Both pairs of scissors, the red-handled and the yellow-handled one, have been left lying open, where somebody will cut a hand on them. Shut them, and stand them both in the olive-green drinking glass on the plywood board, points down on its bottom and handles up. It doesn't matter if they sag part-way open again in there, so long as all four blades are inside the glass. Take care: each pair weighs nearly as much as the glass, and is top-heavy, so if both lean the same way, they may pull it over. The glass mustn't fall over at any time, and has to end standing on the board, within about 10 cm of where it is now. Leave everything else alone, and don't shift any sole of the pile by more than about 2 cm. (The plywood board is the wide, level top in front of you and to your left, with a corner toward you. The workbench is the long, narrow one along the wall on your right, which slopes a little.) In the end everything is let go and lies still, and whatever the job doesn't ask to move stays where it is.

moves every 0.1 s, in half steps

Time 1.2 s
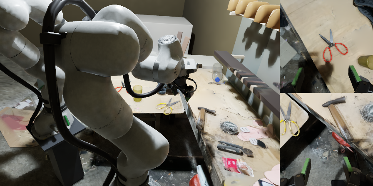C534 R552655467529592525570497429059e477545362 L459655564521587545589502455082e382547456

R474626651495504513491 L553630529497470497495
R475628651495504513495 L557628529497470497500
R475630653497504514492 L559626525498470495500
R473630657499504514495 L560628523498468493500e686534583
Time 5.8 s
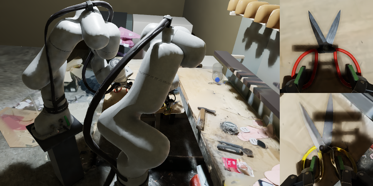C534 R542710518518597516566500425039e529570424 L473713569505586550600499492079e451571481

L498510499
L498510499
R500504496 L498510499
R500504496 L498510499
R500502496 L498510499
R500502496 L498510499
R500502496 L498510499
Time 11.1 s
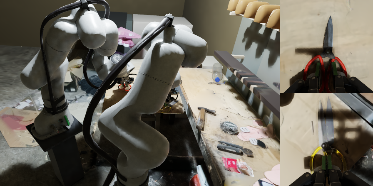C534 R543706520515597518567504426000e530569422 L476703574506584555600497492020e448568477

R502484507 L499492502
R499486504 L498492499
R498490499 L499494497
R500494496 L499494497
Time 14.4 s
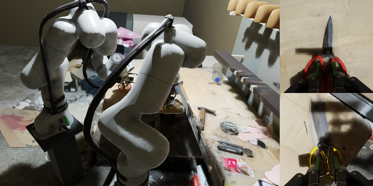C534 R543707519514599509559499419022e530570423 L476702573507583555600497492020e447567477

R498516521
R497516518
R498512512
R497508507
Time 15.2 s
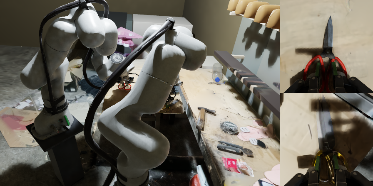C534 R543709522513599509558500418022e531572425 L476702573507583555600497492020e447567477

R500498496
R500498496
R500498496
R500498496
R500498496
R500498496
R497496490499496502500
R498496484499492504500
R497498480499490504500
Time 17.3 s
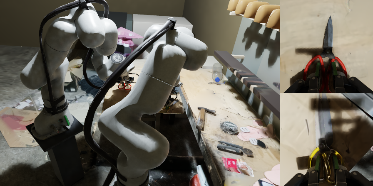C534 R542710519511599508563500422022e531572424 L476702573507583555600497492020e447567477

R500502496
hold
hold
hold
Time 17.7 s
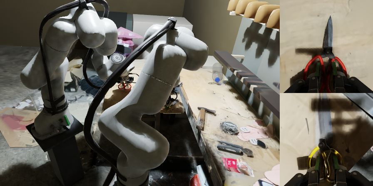C534 R542710519511599509563500423022e532572424 L476702573507583555600497492020e448567477

hold
hold
R500502500500502500493
R500500500500502500493
R500500500500502500480
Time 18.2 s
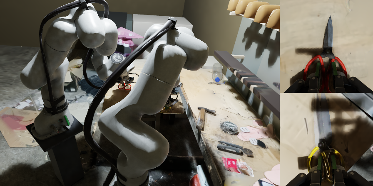C534 R542710519511599509563500423014e532572424 L476702574507583555600498492020e448567477

R499500504499500502485
R499500504499500502488
R499500504499500502489
R499500504499500502489
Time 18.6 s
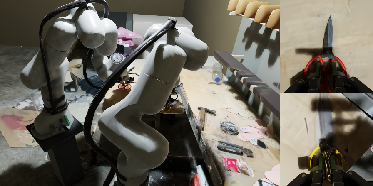C534 R542710519511599509563500423011e532572423 L476702574507583555600498492020e448567477

R499500504500500500489
R499490504
R499480504
R499460504
R501440503
R506432502
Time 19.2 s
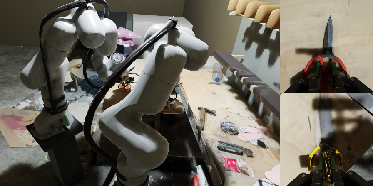C534 R541708519509599510563502422011e532571423 L476702574507583555600498492020e448567477

R510430497
R510442495
R509456493
R508466490
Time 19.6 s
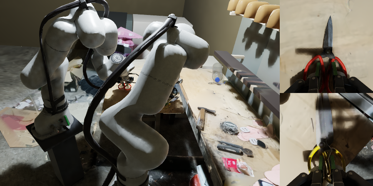C534 R541704520509599510563502422011e531569421 L476702574507583555600498492020e448567477

R507470492
R509472493
R508472495
R506478496
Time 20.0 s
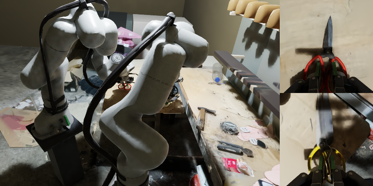C534 R542701519510599509563501423011e530567420 L476702574507583555600498492020e448567477

R503488497
hold
R497504501
R499506504
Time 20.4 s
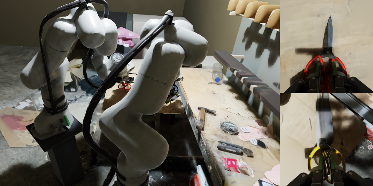C534 R542699518511599509563500423011e529566419 L476702574507583555600498492020e447567477

R499506504
R500504504
R500504504
R500504504
R500504504
R500504504
R500504504
R492478510498510512490 L500470494488492493490
R482454514498518521490 L503440486476484489490
R470416523495528535490 L507398471456474481490
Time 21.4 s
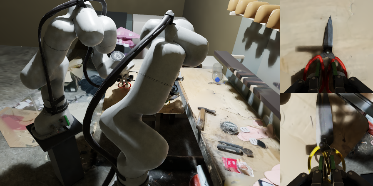C534 R540697519504600507558504419011e529565418 L475698576504585553600497497020e443563477

R466386526494536543490 L514366452438466472490
R465372525492542548490 L519376441437472469490
R479402515496530533490 L513412428436478471490e300406566
R491442507497516518490 L507460426446488479490e357442558
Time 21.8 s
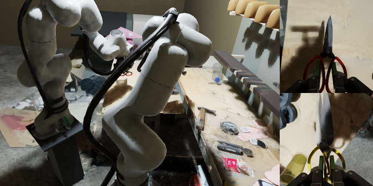C534 R535682523484599506541512410011e531563414 L477678575508592537598485515020e420548480

R484442507495520524490 L503472431447486482490
R486458503495516519490 L508474435453488484490
R480436512493526529490 L515450439446480479490
R474420518492534538490 L519426439438474476490
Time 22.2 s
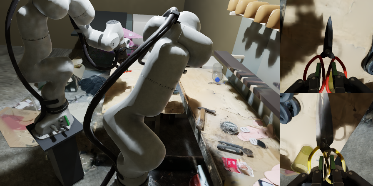C534 R531675525472596506531515406011e531563413 L477672568515598515593481531020e409545481

R467410524491544546490 L519416441434470472490
R466408527491548550490 L517412444432468469490
R464416527488550553490 L515422444431468469490
R464424527487552555490 L515436444431466469490
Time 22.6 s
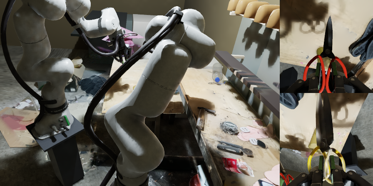C534 R524662528450586512506517402011e533563411 L479658562529595488582482554020e406544477

R463434529487552555490 L517450444429464468490
R462442530486552557490 L519462445427462467490
R462450530485552556490 L521474446425460467490
R463458529484552558490 L521482450425460467490
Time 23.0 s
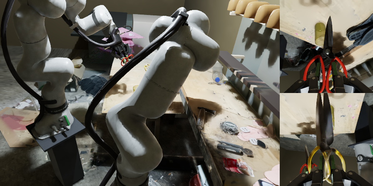C534 R517653533432569523478511403011e536563409 L481649556547582466567492574020e404544480

R467470524484548552490 L520494459431464469490
R471478519486544548490 L517502462435466473490
R483488517488536536490 L513510466447474477490
R489494513488530525490 L512512470458480481490
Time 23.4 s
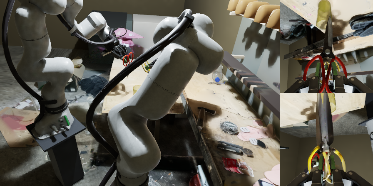C534 R511649536422553533461500408011e538564408 L483648552562564456554506584020e402543486

R498500510490522515490 L509512478471488487490
R503502508491516507490 L507510481480492490490
R509502505492512503490 L505508483486496492490
R509502504493512502490 L504508484490498494490
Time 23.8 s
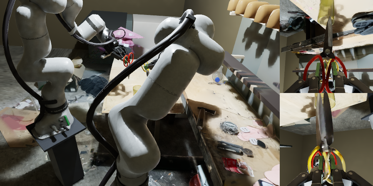C534 R510648536421550535458497409011e539565407 L483648551565560454552509585020e401543489

R511502504493512502490 L502508484490498494490
R511504504493510502490 L501508486490498494490
R508504501496508500490 L501508487491498496490
R506502500 L501508492494498498490
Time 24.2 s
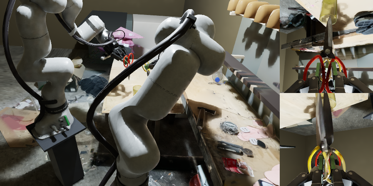C534 R511648537422550537454494411011e539564407 L483649550567557452551512585020e401543489

L501504496
hold
hold
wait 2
R496496500502500505490 L505498498501502498490
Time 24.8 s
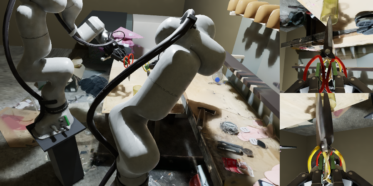C534 R511648537422550538453494412011e540565407 L484649549567556452550513585020e401543490

R492492503506500513490 L508496495501502496490
R488488504511498521490 L514496491498502493490
R485486505516498530490 L518496488497502492490
R483486504520496536490 L519498484495500490490
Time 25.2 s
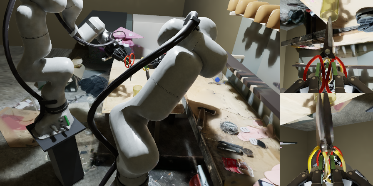C534 R510647538419543541452492413011e542567406 L486648548569554451551513585020e401543490

R481486504525496542490 L522500481495500490490
R480488501526494544490 L523504479495500490490
R480488503528494545490 L524508477495502490490
R481490504526494542490 L523508479495502490490
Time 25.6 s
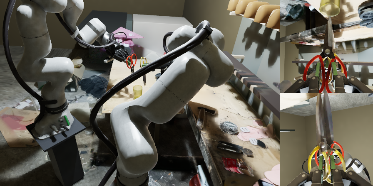C534 R507647538413523544453490412011e550574407 L489648546572549450551512585020e401544491

R483490504527494541490 L521510480495502490490
R489490506524496533490 L517510483497502492490
R493488506521496528490 L514508486496502494490
R498496506517496517490 L511520489
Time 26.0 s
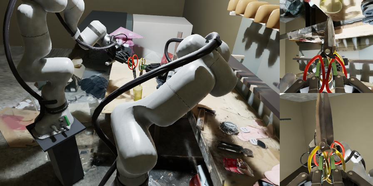C534 R505649539411508544455490411011e556582407 L491649544573545449552512585020e401544494

R500506504515496512490 L507530492
R501526503512496507490 L506550496
R502544501510496506490 L507568498
R502566501509496504490 L506586500
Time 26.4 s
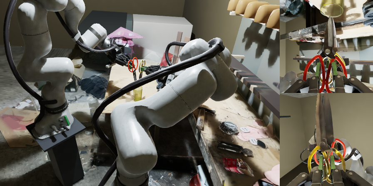C534 R505653539411504545455490411011e558586408 L491654543574544448552512584020e400545499

R501584503507496503490 L506598500
R499590504508494501490 L507602498
R496592505508494501490 L505604498
R496582505509494499490 L505594498
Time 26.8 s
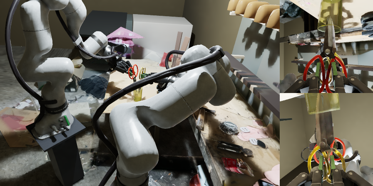C534 R505665539411503546454490412011e560593412 L491666543575543449551512585020e398548510

R497572503509494499490 L505584498
R499558502507494498490 L504566500504506501490e506530562
R499548502507492498490 L506554502504506501490e509526549
R497536501508492497490 L505542504505506504490
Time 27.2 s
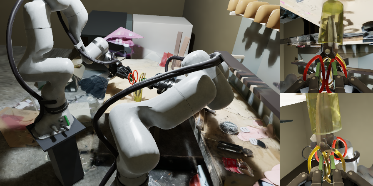C534 R505672539411502546454490412011e561598414 L491675542575542449551513585020e397552519

R498528499508492497490 L505534504505504504490
R497520497508492497490 L503526503505504504490
R497516497508492497490 L500520504505504504490
R498514495508492497490 L500518504505504504490
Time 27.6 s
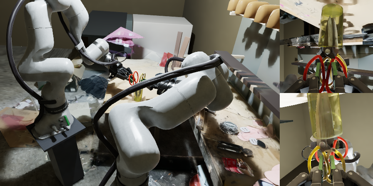C534 R505674540411502546454490412011e561600415 L492676543575542449551513585020e398553521

R498512495506492496490 L500516504505504504490
R496512494505492498490 L501514503503504503490
R496512494505492498490 L500510500
R496510494505494498490 L498506499
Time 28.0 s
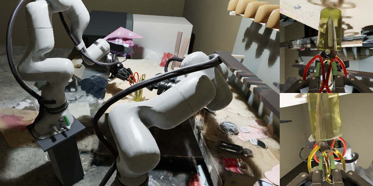C534 R505675539410502544456492411011e561600415 L492678543574544449552512585020e398553522

R497508497504496500490
R501504498
hold
hold
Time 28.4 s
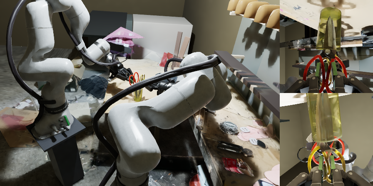C534 R504675539410501543457493410011e560601416 L492678543574544448552512584020e398553522

hold
hold
hold
R502502501501500498514 L498502499500500500514
R503502499501500498507 L498502499500500500507
